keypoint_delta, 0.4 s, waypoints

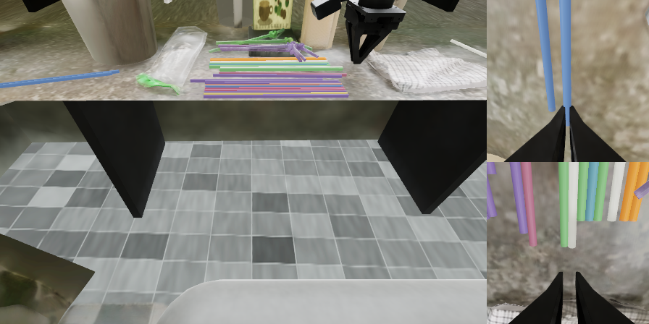R 232 199 492, 1 100 -1, -3 1 100, 11. L -491 210 386, -6 97 23, 26 24 -94, 3. Base. Camera 225, 0 72 70, 100 0 0

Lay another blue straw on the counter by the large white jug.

R494508502501501501500500510 L500499500502503493498498508 B500500500
